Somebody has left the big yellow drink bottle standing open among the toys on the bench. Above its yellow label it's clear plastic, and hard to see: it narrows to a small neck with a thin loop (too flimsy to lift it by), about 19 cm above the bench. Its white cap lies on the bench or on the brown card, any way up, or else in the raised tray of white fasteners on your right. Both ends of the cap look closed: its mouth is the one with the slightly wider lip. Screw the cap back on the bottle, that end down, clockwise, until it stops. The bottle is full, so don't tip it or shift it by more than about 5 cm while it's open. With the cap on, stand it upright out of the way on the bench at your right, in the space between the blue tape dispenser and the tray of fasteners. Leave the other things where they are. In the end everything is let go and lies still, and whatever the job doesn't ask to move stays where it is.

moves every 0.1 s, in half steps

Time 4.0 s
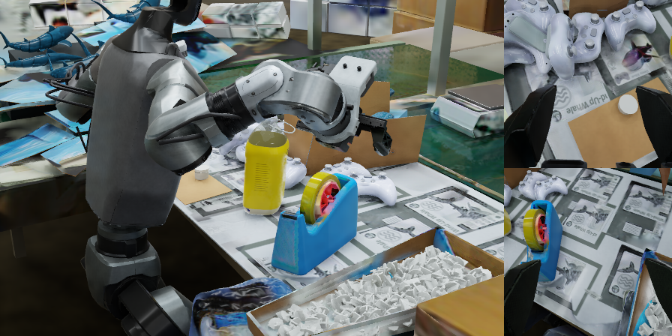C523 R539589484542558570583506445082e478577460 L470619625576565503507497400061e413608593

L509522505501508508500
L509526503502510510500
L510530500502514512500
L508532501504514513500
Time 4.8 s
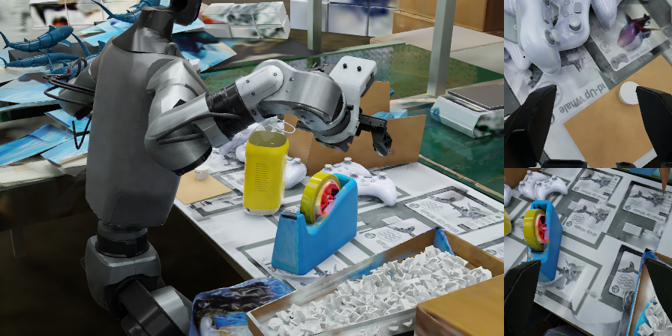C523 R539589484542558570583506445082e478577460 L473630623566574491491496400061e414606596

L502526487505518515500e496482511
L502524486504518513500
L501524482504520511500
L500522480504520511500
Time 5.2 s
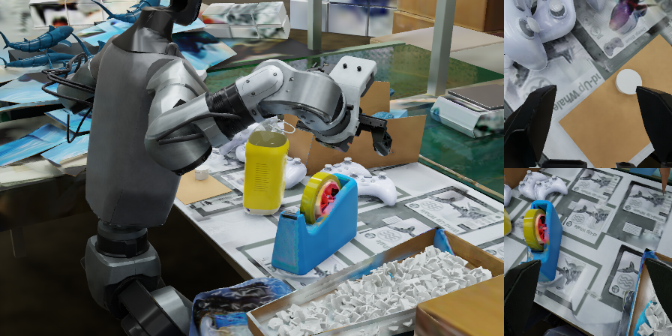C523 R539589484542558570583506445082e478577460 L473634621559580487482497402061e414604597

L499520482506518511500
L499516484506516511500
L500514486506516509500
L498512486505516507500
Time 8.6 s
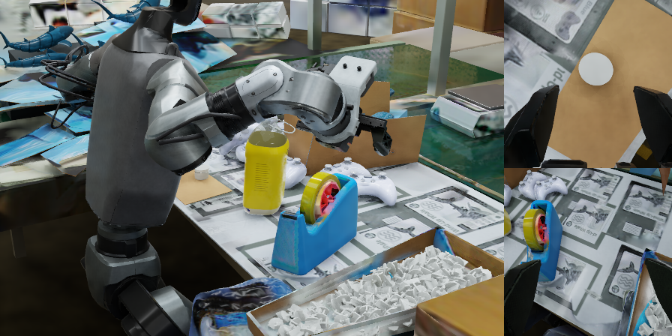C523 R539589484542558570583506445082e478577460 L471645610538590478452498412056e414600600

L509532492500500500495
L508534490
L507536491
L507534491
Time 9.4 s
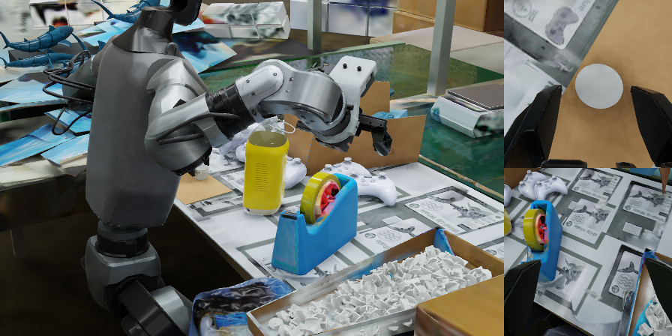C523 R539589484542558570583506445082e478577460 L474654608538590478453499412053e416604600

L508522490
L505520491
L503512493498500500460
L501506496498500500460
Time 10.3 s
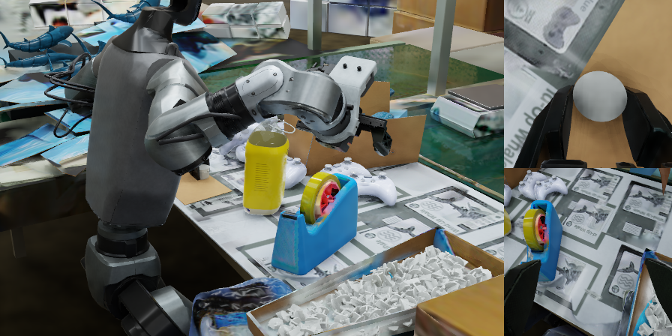C523 R539589484542558570583506445082e478577460 L475657608538590479453499412034e417605600

L499478494
L499468496
L502462502
L502462500
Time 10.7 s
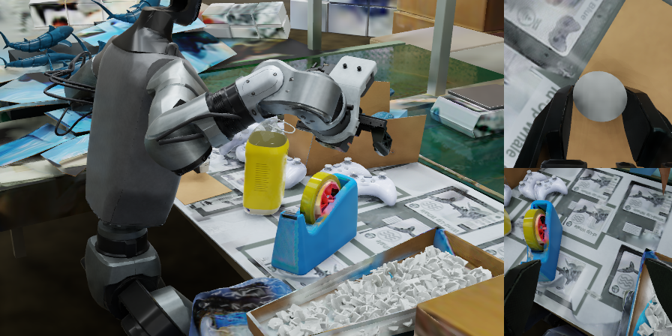C523 R539589484542558570583506445082e478577460 L475652608538590479453499412034e417604600

L502474500
L500486500
L500494500
hold
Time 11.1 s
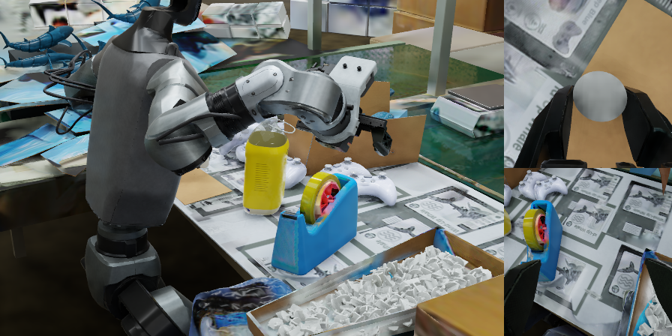C523 R539589484542558570583506445082e478577460 L475650608538590479453499412034e417603601

hold
hold
hold
hold
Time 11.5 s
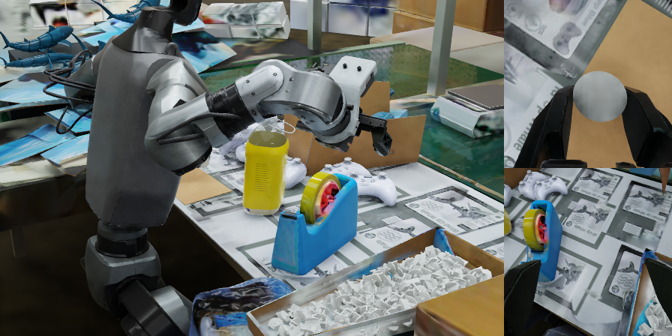C523 R539589484542558570583506445082e478577460 L475650608538590479453499412034e417603601

hold
hold
R501502508504500499477 L504490497502502498490
R505502515508500499477 L508478497
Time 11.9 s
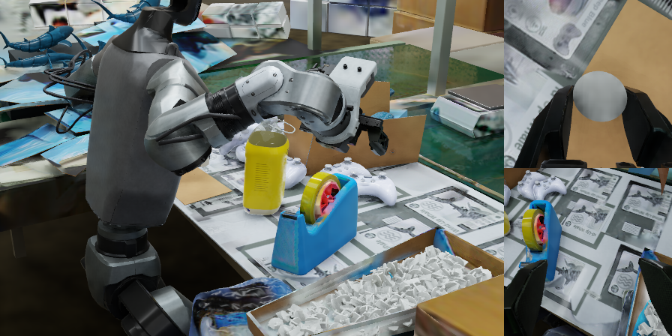C523 R539589484543557570583506444065e478577460 L476649608538590479452500412034e417603601

R504504522512498500488 L511470494501504496490
R504502526514496500500 L511468494499504494490
R504502526514496500500e496496499 L513468494499504494490
R504502526514498498500e494494499 L513468496501502494490
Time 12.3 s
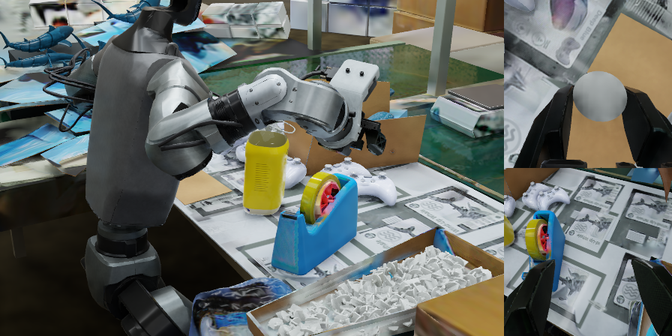C523 R540590487543552574583510445059e478579460 L477643607540589478450500413034e417602602

R503502528514496498500 L513466496501502494490
R503500526512496498500 L511472496
R503502526512496500500 L515474495501504492490
R503498530516496499500 L521476494500506488490
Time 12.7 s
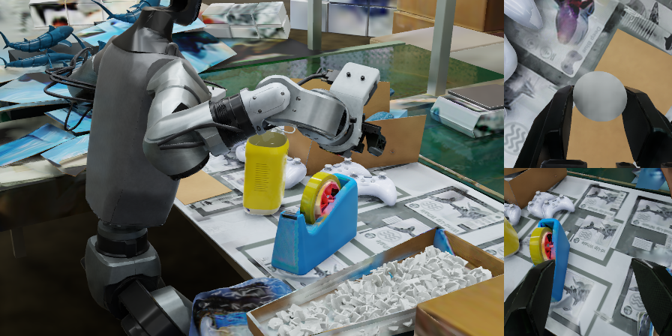C523 R541591490543547577583513446059e478579460 L479639606543588477449502414034e418601603

R504500534518494499500 L525476494501508484490
R502500534518494499500 L527474491501510484490
R502500534518494499500 L525474492501510484490
R501498530514496500500 L521478492502508487490
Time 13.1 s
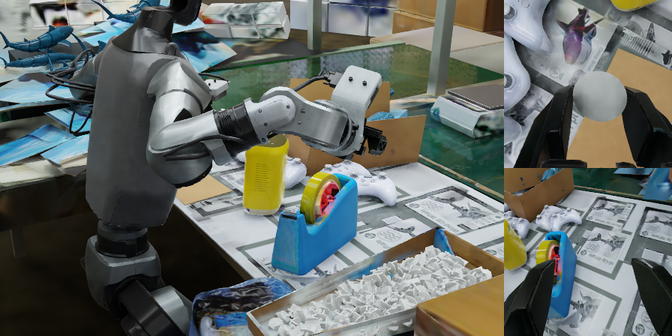C523 R542592495542539582584517449059e479582460 L483634605549584475445508417034e419602603

R500498533514494500500 L521480494502508486490
R498498535516492501500 L525478494501508484490
R496498537520492500500 L529476493502510479490
R497496539521492502500 L529476493502510479490
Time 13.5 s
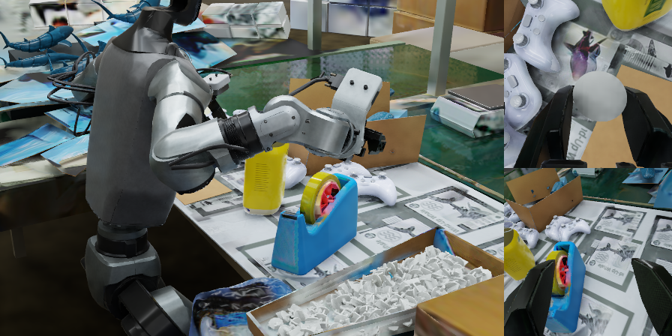C523 R542592499540533585585522452059e480584461 L486631603554580474442513419034e420603603

R498496535518492501500e504508501 L523480494501508484490
R496494535518490501500 L524480496501506484490
R496492535518490501500 L524478496503506481490
R494492538519490503500 L526474496502508479490
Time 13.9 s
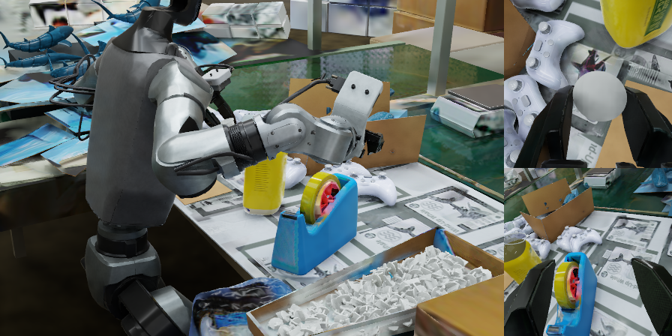C523 R542592505536524590586528458059e481586461 L490627602561574471440520423034e421605603

R492492538521490502500 L528472495504508479490e504502501
R493494532518492501500 L524478498503506483490e503498504
R493492532516490501500 L522478496503506483490
R494490534518488501500 L524476496502506479490
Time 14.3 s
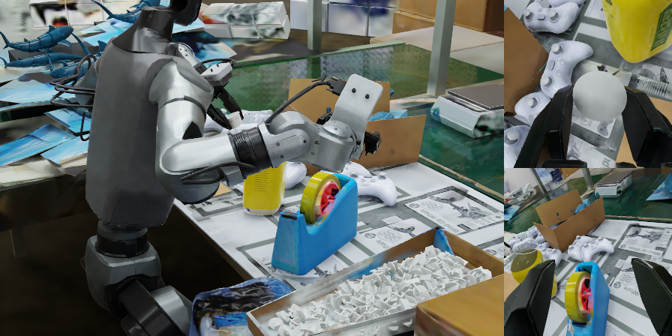C523 R541592509533517593587533463059e482589462 L494624601566569470439527426034e421605603

R492490536521488502500 L526472496504508477490
R490490538521488502500 L526470497504508477490
R491492530514490502500 L520476499503506483490
R491490530514488502500 L520478497503504483490
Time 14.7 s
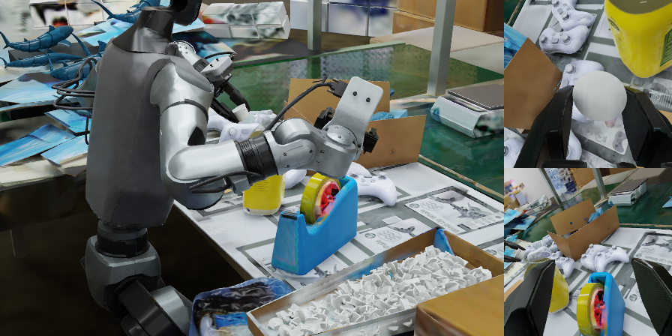C523 R540592514528508596588538471059e483592463 L497620600572561468439535429034e422607603

R491488532517488503500 L521476494503506481490
R490486536521488502500 L523472492502508477490
R490488534521488502500 L525472490502508477490
R491488528516488501500 L517480493501506484490
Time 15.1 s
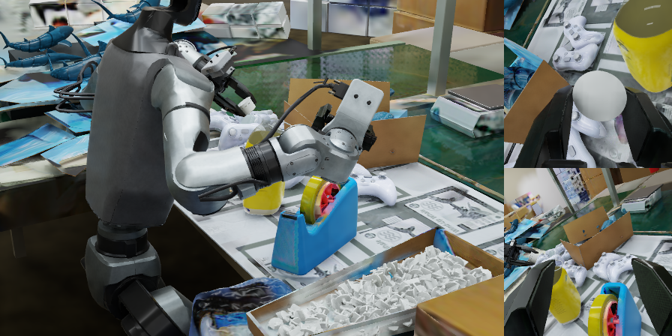C523 R539591519522499598588543480059e485595465 L501615599578553466441544432034e424609602

R491488528514488502500 L517480491503506483490
R489486528517488503500 L518476489503506481490
R487486533521486504500 L522472486504508477490
R488486535521486504500 L522472486504508477490
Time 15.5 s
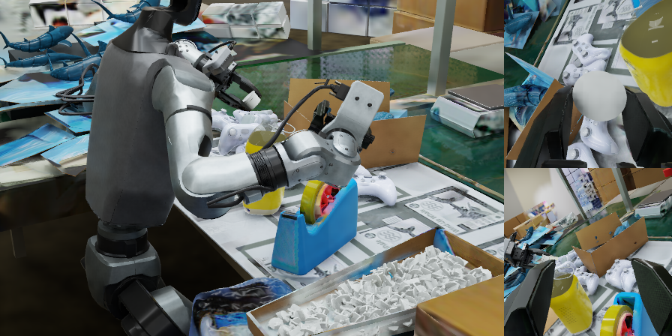C523 R538591523517491598588547489059e487597466 L504611597582544463443551436034e425610602

R490488526514488502500 L515482491502506486490
R490488524514488502500 L514482489502506486490
R488486526516486501500 L516478485503506481490
R487482533521484502500 L519472482504508477490
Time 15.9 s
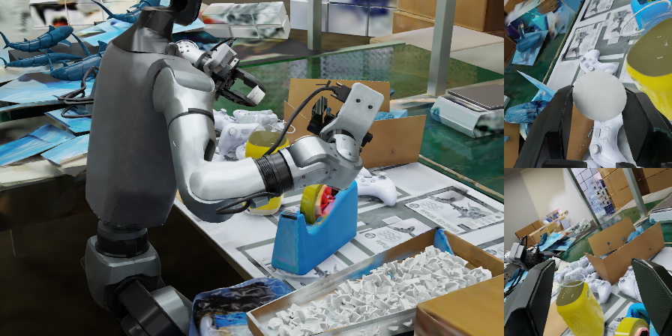C523 R537590527511483598587549498059e489600468 L506608595584536460446557438034e427612601

R485484533519484505500 L519472482504508477490e511504502
R488486524515488503500 L514480487503506483490e507500503
R488486524515488503500 L512482486502508486490
R488484526517486503500 L513478483501508482490
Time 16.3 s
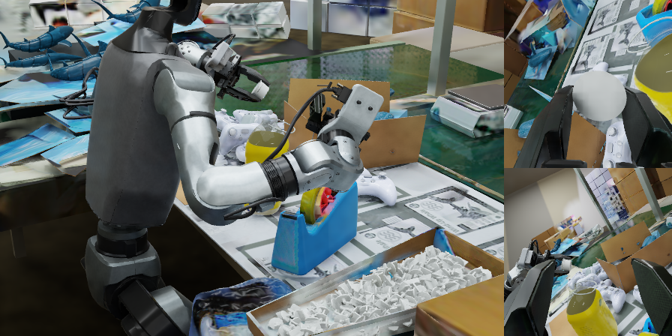C523 R536589531506476597585551507059e491602470 L508605592586529458450564442034e428613601

R487482531519484503500 L517472481502508477490
R485482531519484503500 L517472479502508477490
R486484525514488502500 L511480484503506483490
R486484523514488502500 L509480484503506485490
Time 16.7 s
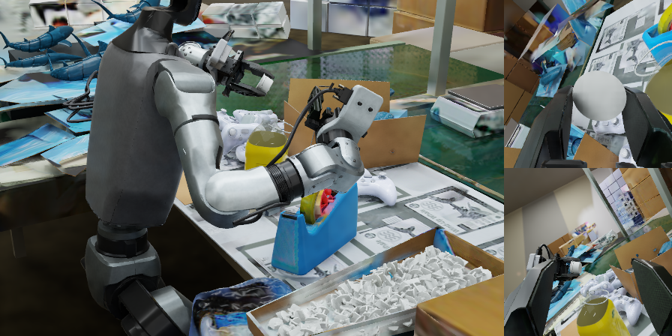C523 R535588535502468595583553517059e493605473 L510600589587520454454569444034e430614601

R486482525515486503500 L511476482503506481490
R485480529517482503500 L513472480502508477490
R483482531519482503500 L512472478502508477490
R484484523515486503500 L509480484501506484490
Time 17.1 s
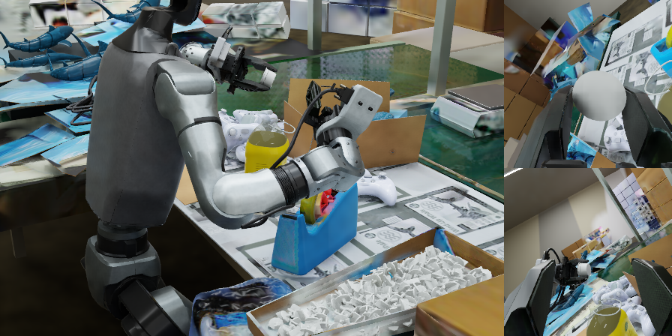C523 R533587539496460592580553526059e495607476 L511596586586510451461575447034e433616600

R484484523513486504500 L509478482501506484490
R484482525514484502500 L509476480503506481490
R483480529517482503500 L510472476502508479490
R481482530517480503500 L510472476502508479490
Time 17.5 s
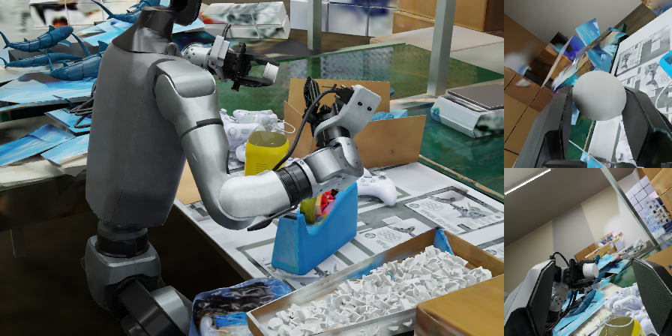C523 R532585543492453588577553535059e497610479 L513592583585502448467579449034e435617600

R484484523513484502500 L509478480501506484490
R483484521514484502500 L507478481503506483490
R482482523514482502500 L506474479503508481490
R478480526517480503500 L506470477502508477490
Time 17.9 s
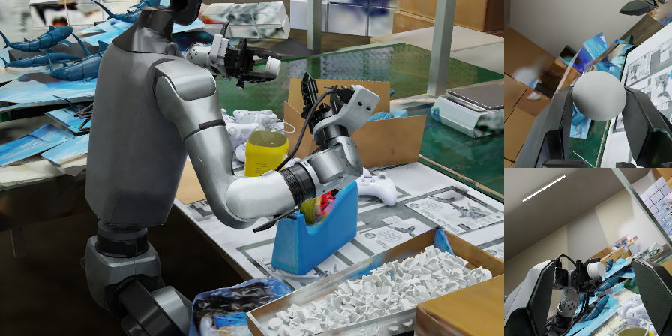C523 R530584546487447584573552544059e498611483 L514588580583495445473583451034e438618599

R478480526517480503500 L506472475502508477490
R479482522513484502500 L504478479501506482490
R481482522513484502500 L504478479501506484490
R479480522514482502500 L504474477501508482490
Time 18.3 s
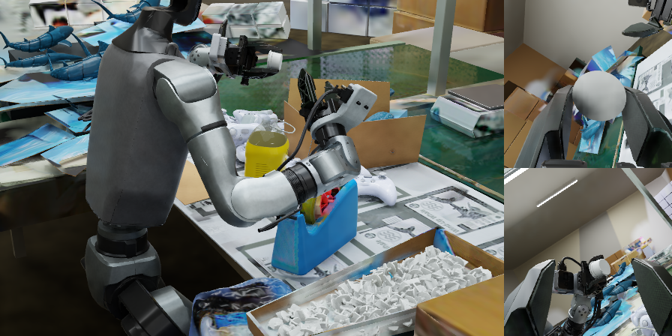C523 R529583550483441579568551552059e500613487 L514585577580486442480586453034e441619599

R476478525516480501500 L503470473502508477490
R476480525516478501500 L501470471502508477490
R479482520514482500500 L502478477501506482490
R479484520512484500500 L500478478501506484490
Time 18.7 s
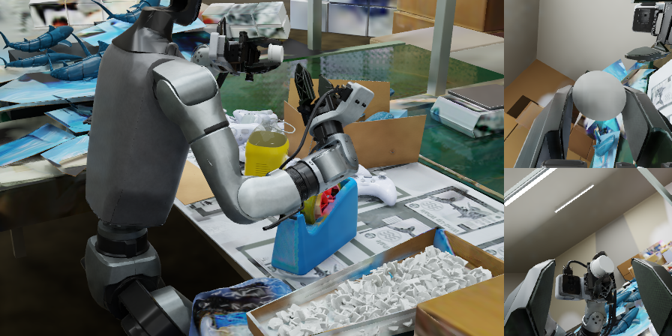C523 R527582553479435573562549562059e501614491 L514580574577478439489588454034e444620598

R477484520512484500500 L500478478501508484490
R477482520512482498500 L500476476503508483490
R479482518512484498500 L500478478501508484490
R479484518510484498500 L500480478501506484490
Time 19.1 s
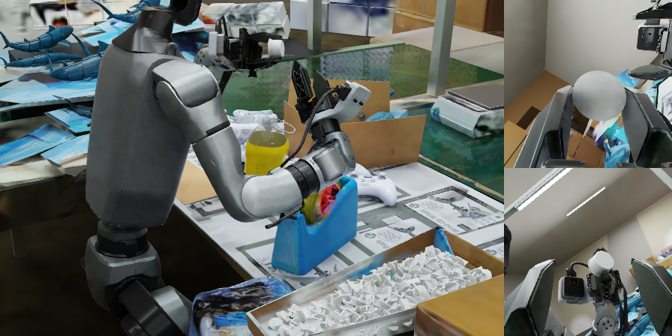C523 R525580555476430567556546568059e502615494 L514577571572472437495589455034e447621597

R478484516510486498500 L499480480500506486490
R480486514508488497500 L499484482500504488490
R482486513508488497500 L499486484500504490490
R482484513507488495500 L499486484500506490490
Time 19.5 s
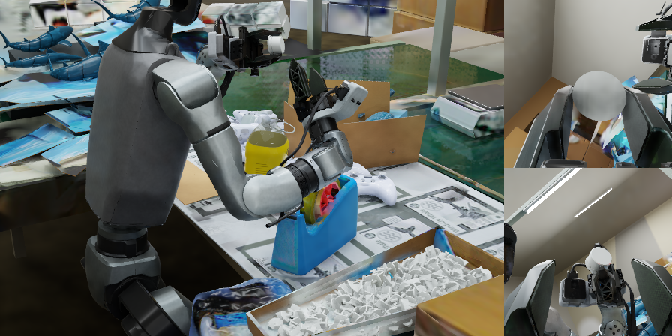C523 R524580557475427564553545572059e502616497 L514575569570468436500590456034e449621597

R482484513507488495500 L499484484502506489490
R480486512508488497500 L499486484500506490490
R480486512508488497500 L499488484500504490490
R482486511507490495500 L498488486501504492490
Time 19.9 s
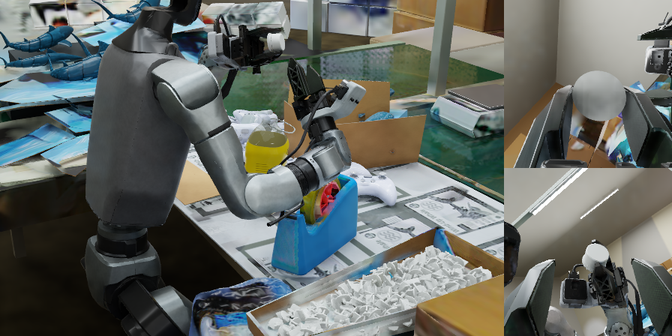C523 R523579558473425561550543575059e503616498 L514574568567466435503590456034e451621596

R484486511507490495500 L498488486501504492490
R483486509507490495500 L498488486501504492490
R483486509505490495500 L498488486501504492490
R481486509505490495500 L500488486501504492490
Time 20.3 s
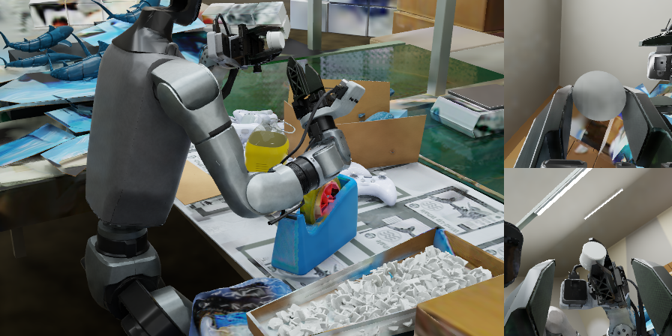C523 R522579559472424559548542577059e503616500 L514572567566464434505590457034e451621596

R481484509505490495500 L500488486501506492490
R481484509507490495500 L500488486499506492490
R482486511507490495500 L498490488499504492490
R482486511507490495500 L498490488501504494490
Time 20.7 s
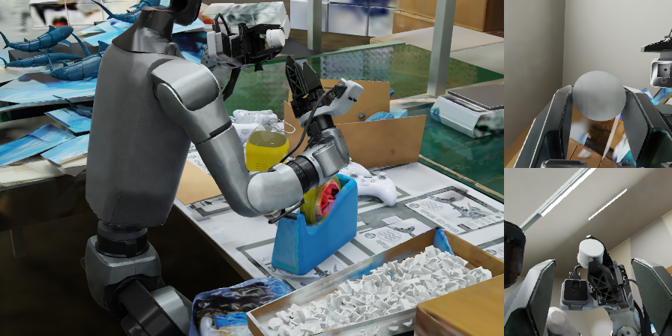C523 R521579559471423557546541579059e503616501 L514571566564462433508590456034e453621596

R483486509505490495500 L498490486501504494490
R483486509505490495500 L500488486501504492490
R483486509505492495500 L500492488501504494490
R483486507505492495500 L498492490501504496490
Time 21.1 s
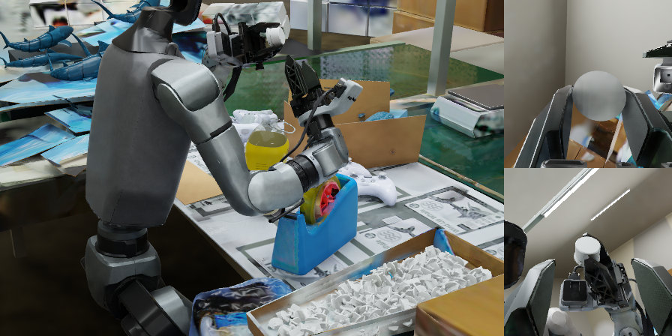C523 R521578560471422555545540580059e503616502 L514570565563461433509590457034e454621596

R485486505503494495500 L499494492
R485486505503494493500 L499496492
R485486505503494493500 L499496492
R485488505503494493500 L499496492
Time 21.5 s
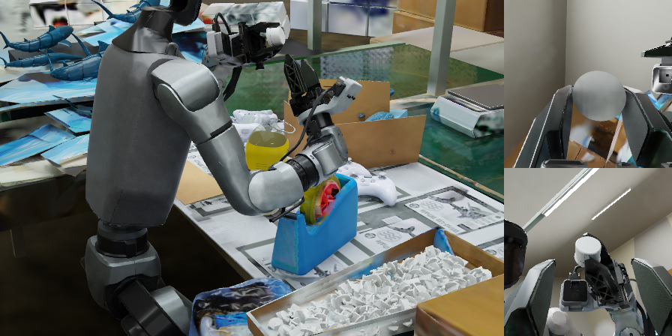C523 R520578560470422555545539580059e503616502 L514570565563461432510590457034e454621596

R489490504503494495500 L499496492
R492494503 L499498494
R496496501
hold
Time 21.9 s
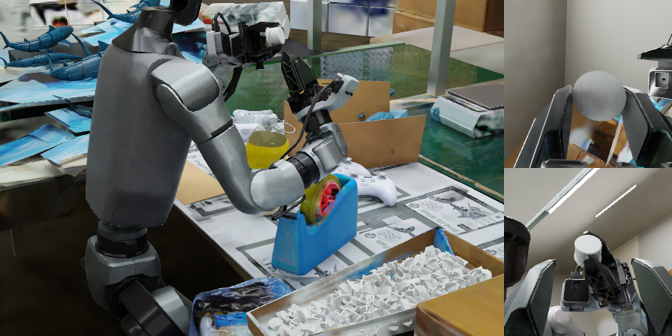C523 R519577561467422553544538582059e504616503 L513570564561461432510590457034e454621596

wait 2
R486486511
R471474521
R468466526
R472466523
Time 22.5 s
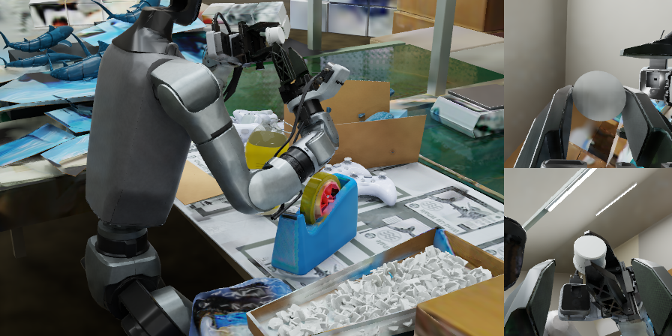C523 R515573565467422554544537582059e503617505 L513570564561461432510590457034e454621596

R481468520
R485468517
R492478510501500504460
R497490505501500504460
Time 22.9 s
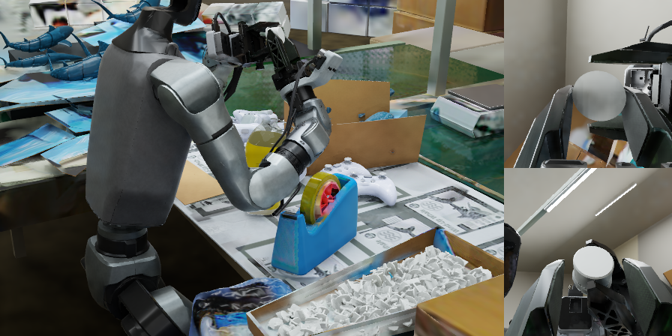C523 R512568568467422554545537581040e503617507 L513570564561460432510590457034e454621596

R500496500500500502460
R500500498500498502464
R500500498500498502464
R500500498500498502464
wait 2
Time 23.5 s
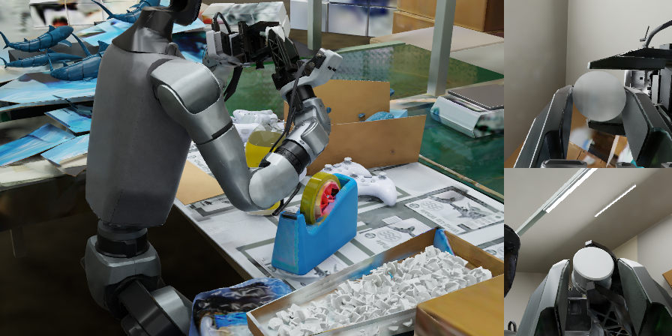C523 R512568568467422554545538581036e503617507 L513570564561460432510590457034e454621596

hold
hold
L500500502500500500518
L502500502500500500518
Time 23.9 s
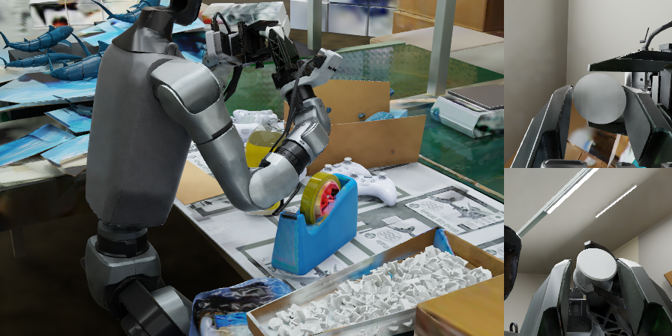C523 R512568567468422553544538582033e503617507 L513569564561460431511590457042e454621596

R498502500500500500466 L502502502498500500514
R500502502500500500469 L503502504
R500502502500500500469
R500502502500500500469
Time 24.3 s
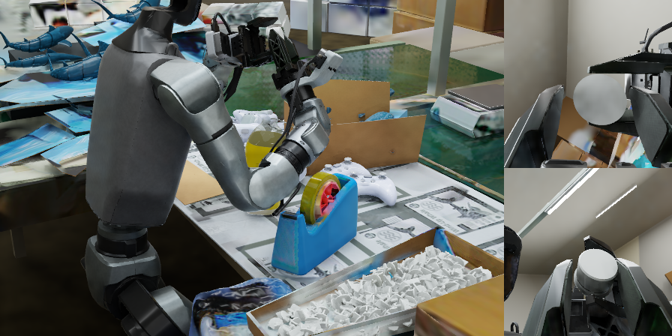C523 R513568567468422553544538582032e503617507 L513570564560460431511590457050e454621595

hold
L495504505
L488506510
L484508511
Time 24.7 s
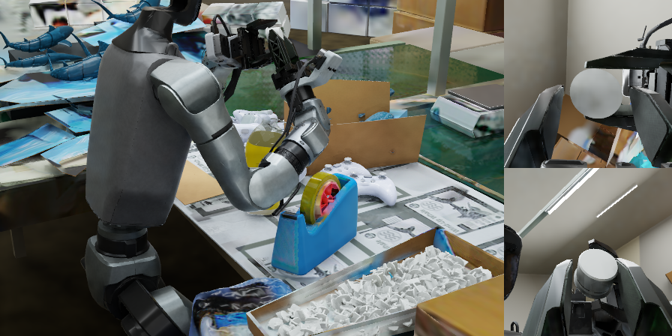C523 R512568567468422553543538582032e503617507 L513571565562460432510590457050e453622595

L482504511
L479500508
L479500506
L482498503
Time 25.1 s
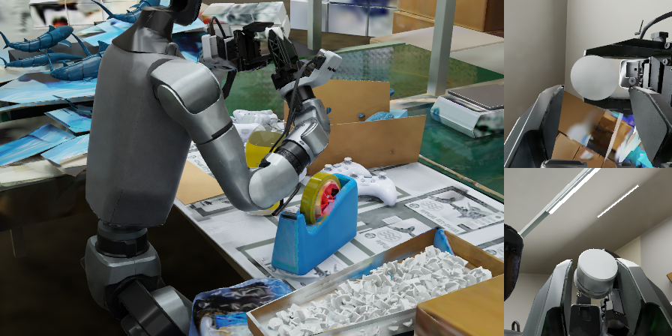C523 R512568567467422553543537582032e503617507 L511573567563461433509589456050e450622595

L482496501
L482498501
L482500503
L484498501
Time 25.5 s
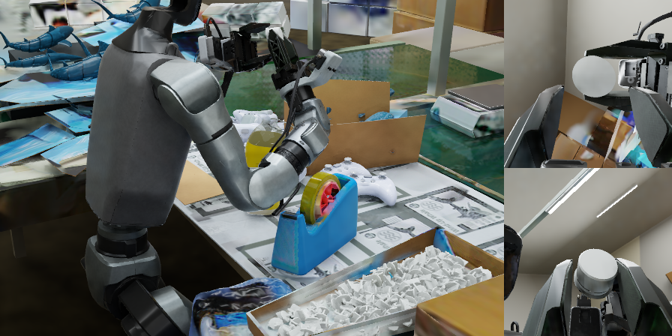C523 R512568568468422553543538582032e503617507 L510573568563461433509589456050e448622595

L484496501
L486498500
L486498500
L486498500
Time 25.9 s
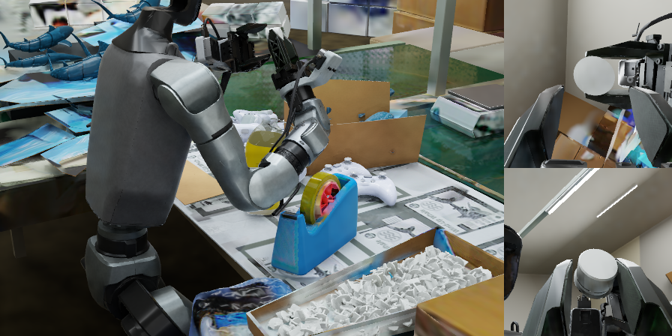C523 R512568568468422553543538582032e503617507 L508574569563460433510589456050e447622595

L486498500
L486498500
L486498500
L486498502
